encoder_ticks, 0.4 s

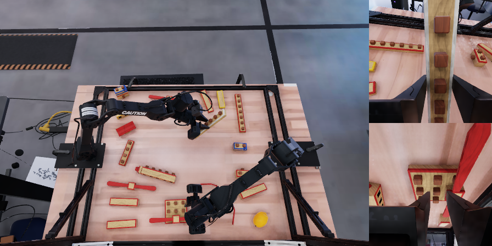R joints 33 127 99 -35 14 -153, -248 7 65, -2 49 -87, -100 -4 0, 19. L joints 17 115 79 2 20 1, 100 -87 141, -10 -84 -53, -99 2 16, 31. Camera -301 15 1024, 42 0 -91, -1 -100 0
2420,3498,3169,1654,2212,303,19,2236,3362,2950,2073,2275,2063,31

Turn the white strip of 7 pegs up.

2420,3498,3169,1654,2212,303,18,2194,3379,3044,1791,2202,2107,0
